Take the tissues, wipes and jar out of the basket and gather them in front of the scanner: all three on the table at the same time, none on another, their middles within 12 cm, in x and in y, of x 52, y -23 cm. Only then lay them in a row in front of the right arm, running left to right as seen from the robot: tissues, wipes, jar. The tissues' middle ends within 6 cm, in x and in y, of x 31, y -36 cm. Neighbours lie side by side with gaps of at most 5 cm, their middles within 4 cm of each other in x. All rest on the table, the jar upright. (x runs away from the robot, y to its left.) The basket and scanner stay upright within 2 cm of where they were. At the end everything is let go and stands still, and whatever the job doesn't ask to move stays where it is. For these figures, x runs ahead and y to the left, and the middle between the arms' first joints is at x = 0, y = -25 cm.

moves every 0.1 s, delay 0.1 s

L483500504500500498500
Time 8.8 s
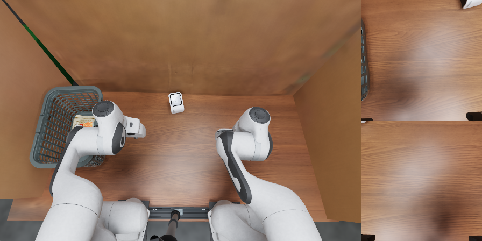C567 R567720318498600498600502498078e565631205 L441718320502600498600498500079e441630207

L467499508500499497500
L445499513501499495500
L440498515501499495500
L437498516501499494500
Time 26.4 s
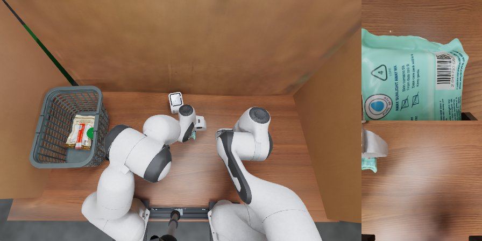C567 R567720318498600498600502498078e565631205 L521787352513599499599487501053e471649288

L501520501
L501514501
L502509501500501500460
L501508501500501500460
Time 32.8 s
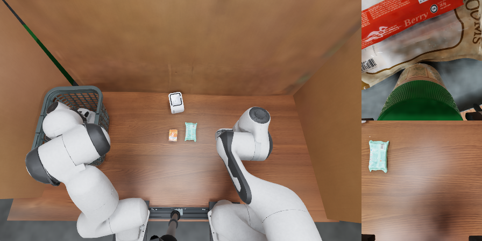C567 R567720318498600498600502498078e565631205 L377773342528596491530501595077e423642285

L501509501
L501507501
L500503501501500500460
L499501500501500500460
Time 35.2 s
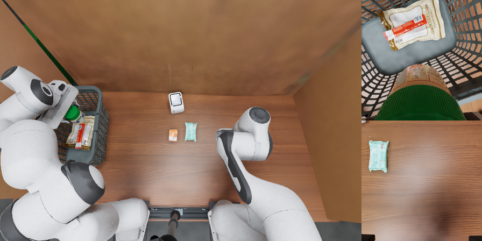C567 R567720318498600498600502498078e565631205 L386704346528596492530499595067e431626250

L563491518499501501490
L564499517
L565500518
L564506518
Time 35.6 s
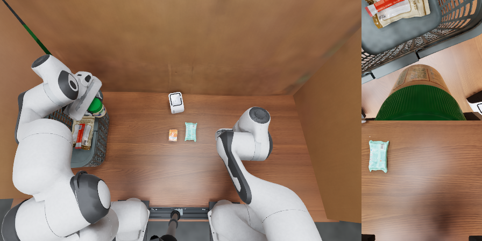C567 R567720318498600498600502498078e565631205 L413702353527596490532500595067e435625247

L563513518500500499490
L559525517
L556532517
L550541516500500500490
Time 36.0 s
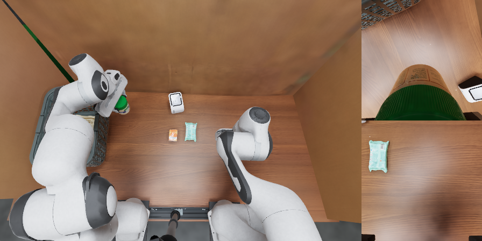C567 R567720318498600498600502498078e565631205 L439711359528596490532501595067e439626251

L548544515
L543550514
L541552513
L537555512501500500490
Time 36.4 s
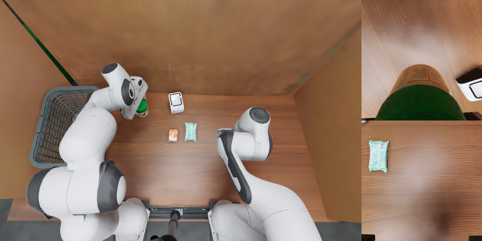C567 R567720318498600498600502498078e565631205 L458732364527596490533501594067e443628262

L535555512
L532557511
L530559511
L525560510500501499490
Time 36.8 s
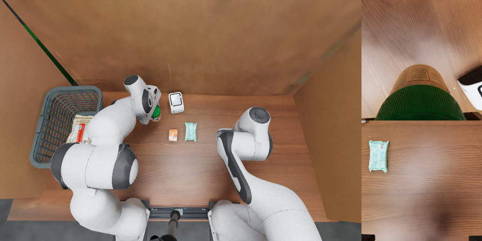C567 R567720318498600498600502498078e565631205 L471756367527596490533500594067e448636278

L520560509
L510548506
L504536504
L501520502
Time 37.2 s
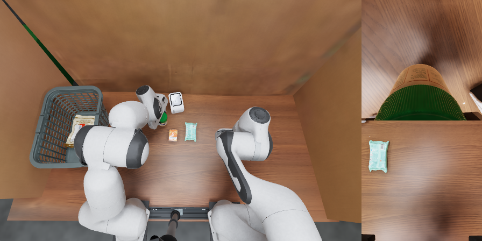C567 R567720318498600498600502498078e565631205 L477777369527596490534500594067e452645291

L500513502
L501508502
L501506502
L501503501500500500514
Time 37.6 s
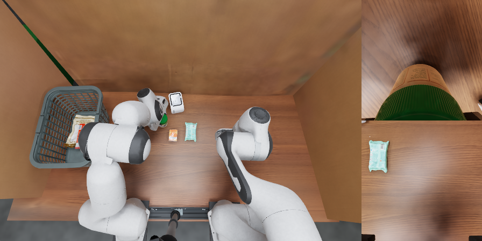C567 R567720318498600498600502498078e565631205 L477782369527596490534500594067e452648294

L500501501500500500512
L500500501500500500512
L500500501500500500506
hold
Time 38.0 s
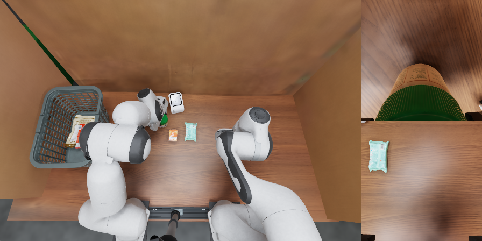C567 R567720318498600498600502498078e566631205 L477782369527596490534500594077e452648294

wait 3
R486494505 L499483500
R472488509 L500467500
R450489516 L493446496500501501500
R441495519 L485440490501501503500
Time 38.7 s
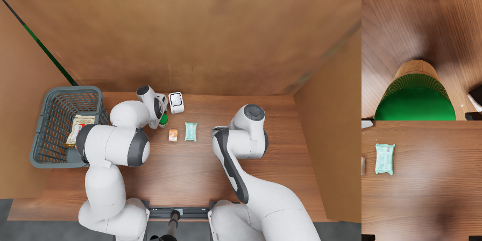C567 R557716321498600499600502498078e565629209 L477770370528596490534500594077e451643287

R436501522500500499500 L473443484502502504500
R436501522 L467447480502503505500
R437500521 L460454477502503506500
R437500522500500500500 L457456477502503507500
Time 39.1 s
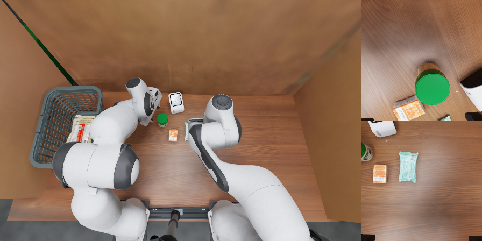C567 R530716330499600499600501499078e563626223 L464748364521597493538498593077e446631270

R438500523 L455459475502504507500
R437500522 L454460475503504508500
R439508521501500499500 L453461475503504508500
R440515521 L454461474503505507500
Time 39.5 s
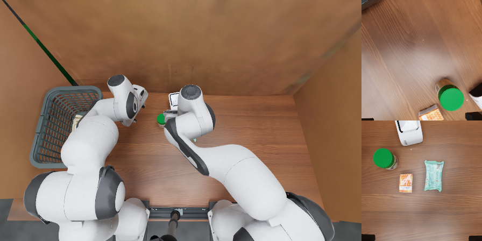C567 R505717340499600500600501499078e558625240 L444731355511599497543498590077e440626251

R460539515 L455462475502505507500
R477555510 L455463476502504507500
R495567504 L465471481501503506500
R497566502 L474478485501503505500
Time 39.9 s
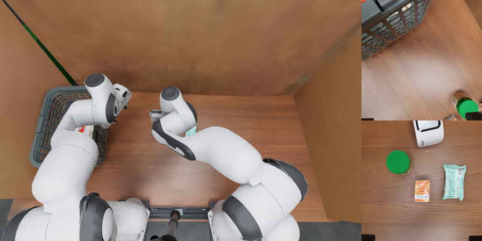C567 R493737344500600499600500499078e553629259 L426715347502600499548499588077e438624236

R500565501 L489491493501502503500
R500565502 L496498497
R499566501 L501502499
R499564501
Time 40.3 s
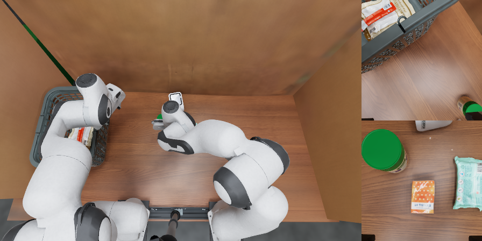C567 R493765344500600499600500499078e550637276 L423713345500600500550500587077e437625232

R500550502
R499538503
R499516502
R499504501
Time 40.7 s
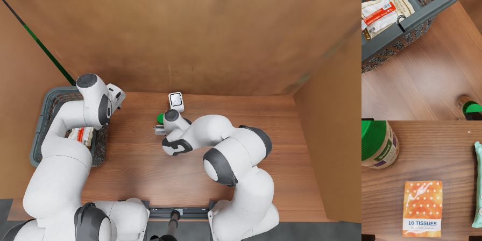C567 R493781344500600500600500499078e546644286 L423713345500600500550500587077e437625232

R500498501
hold
hold
hold
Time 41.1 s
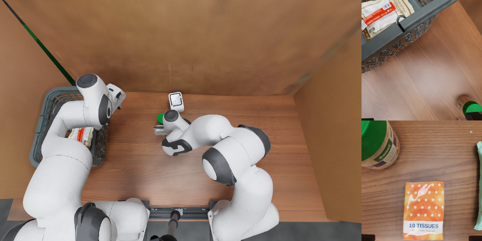C567 R493781344500600500600500499078e545646288 L424713345500600500550500587077e437625232

R501513506
R502526513500502500500
R501533513
R499529506
R498516500
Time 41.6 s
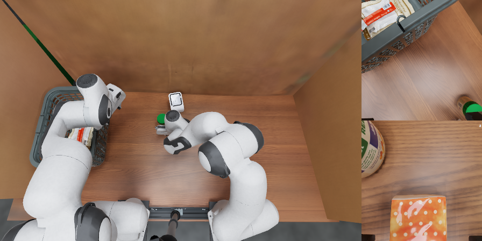C567 R494792348500600499600500497078e543652293 L424713345500600500550500587077e437625232

R498510501
R500507502
R500506502
R499503500500500500460
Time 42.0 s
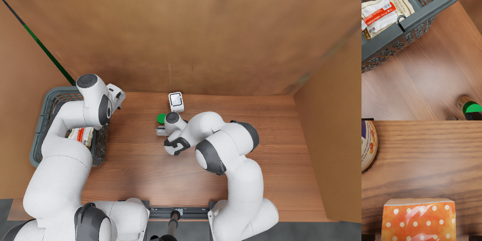C567 R494795348500600500600500497078e542655295 L423713345500600500550500587077e437625232

R498501501500500500460
R499500501500500500460
R499500500500501500460
R500500500500501500460
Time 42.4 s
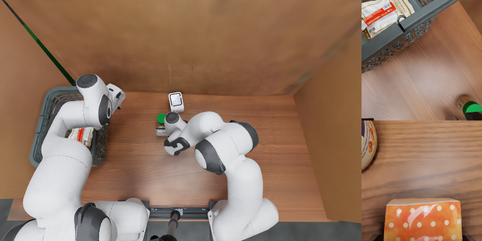C567 R494795348500600500600500497050e541655295 L423713345500600500550500587077e437625232

R500500500500500500460
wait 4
R503483498
R506466496
R527459481
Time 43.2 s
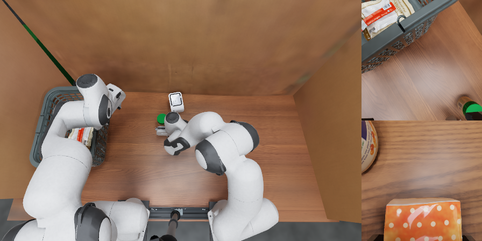C567 R495790348500600500600500497050e544651292 L423713345500600500550500587077e437625232

R545467467500499500490
R558487458500498500490
R557496459
R553507462500498501490
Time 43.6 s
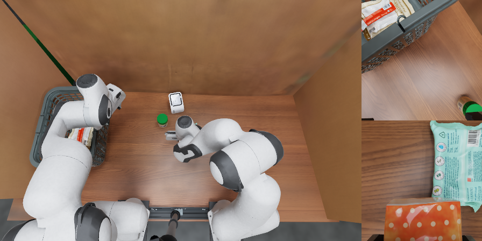C567 R515781333501600499600499498050e552639281 L423713345500600500550500587077e437625232

R552514464
R536522475
R520526486
R503523497
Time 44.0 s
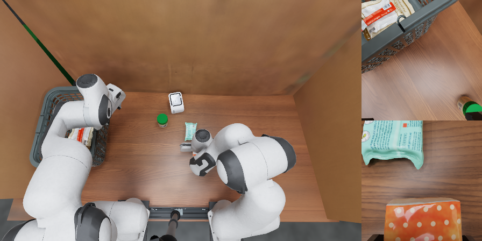C567 R530789321500600499600500500050e555638281 L423713345500600500550500587077e437625232

R501517499
R501508501
R501506500
R499504500500499500517
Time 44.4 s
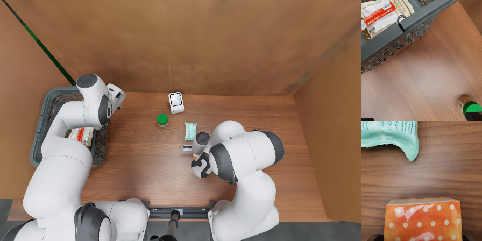C567 R531794321500600500600500500050e551643286 L423713345500600500550500587077e437625232

R499502500500499500517
R500500500501500500516
hold
hold
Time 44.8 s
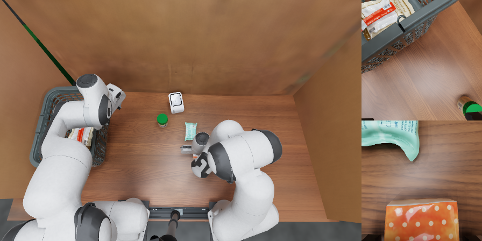C567 R531795321500600500600500500064e551643287 L423713345500600500550500587077e437625232

hold
hold
hold
hold
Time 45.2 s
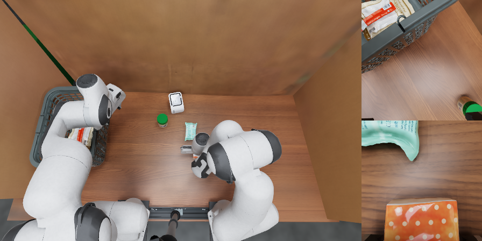C567 R531795321500600500600500500064e551642285 L423713345500600500550500587077e437625232

hold
R499481500
R499462501
R495448519499500499514
R490450536499501499514
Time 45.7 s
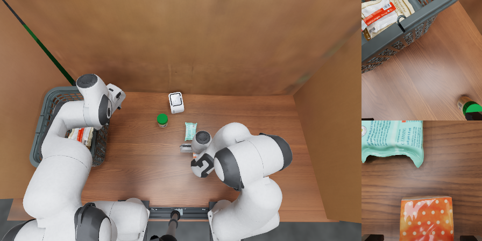C567 R530782323500600501600500500069e555638280 L423713345500600500550500587077e437625232

R479475555498502500508
R476494561499502500500
R481512550
R488516537499501500500
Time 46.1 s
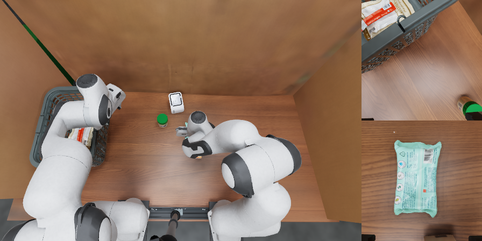C567 R522777347500600501600501497078e558637279 L423713345500600500550500587077e437625232

R495508515
R498501505
R500498499
R500499498
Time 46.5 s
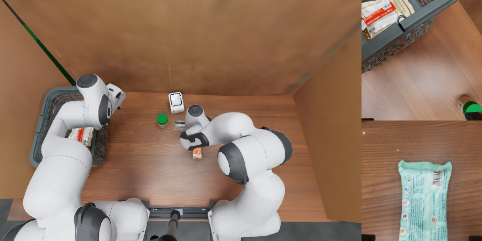C567 R521779350499600500600501497078e558641286 L423713345500600500550500587077e437625232

hold
hold
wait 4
R501514508500502500500
R502528516500504500500
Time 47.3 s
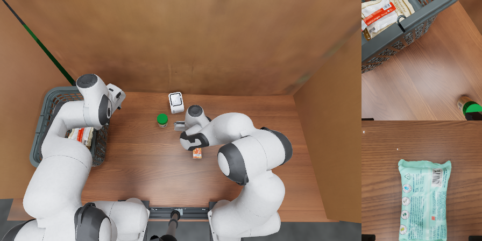C567 R521780351500600500600500495078e557643288 L423713345500600500550500587077e437625232

R500537516
R499535510
R498520503
R499514502
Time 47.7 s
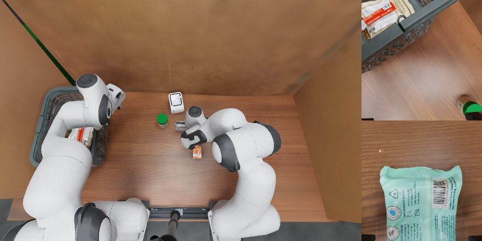C567 R522793354500600499600500493078e555650295 L423713345500600500550500587077e437625232

R500509502
R500508501
R499504501501500500460
R499502501501500500460
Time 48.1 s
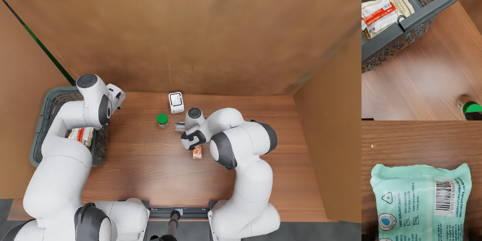C567 R522795355500600500600500493063e554652297 L423713345500600500550500587077e437625232

R500501501500500500460
R500501501500500500460
R500501501500500500460
R500501501500500500460
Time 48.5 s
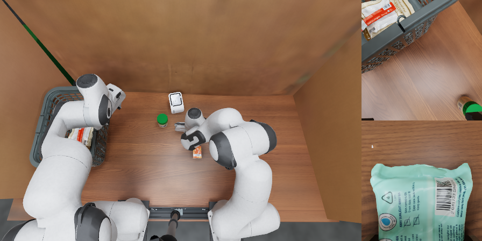C567 R522795355500600500600500493056e554652296 L423713345500600500550500587077e437625232

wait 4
R503483497
R506466494
R524458475500498500490
R538465458
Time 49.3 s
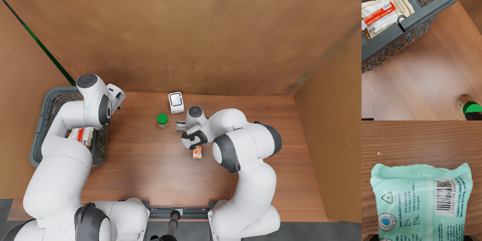C567 R525785352501600500600499494056e557646291 L423713345500600500550500587077e437625232

R549486447500497501490
R549495450501496501490
R547506452500497501490
R546511453501497501490
